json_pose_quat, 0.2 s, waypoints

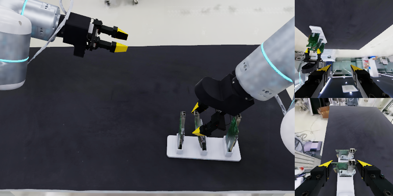R 502 -125 156, 10 50 -86, 99 -13 5, 63. L 718 73 280, 0 -93 -36, 100 0 0, 50. Camera 110 12 696, 67 0 -74, -4 -100 -3
{"right": {"position": [0.502, -0.125, 0.156], "rotation": [0.156, -0.720, -0.643, -0.211], "gripper": 0.063}, "left": {"position": [0.718, 0.073, 0.280], "rotation": [0.399, 0.584, 0.583, -0.398], "gripper": 0.050}}

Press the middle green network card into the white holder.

{"right": {"position": [0.504, -0.132, 0.156], "rotation": [0.167, -0.717, -0.639, -0.224], "gripper": 0.047}, "left": {"rotation": [0.399, 0.584, 0.584, -0.398]}}
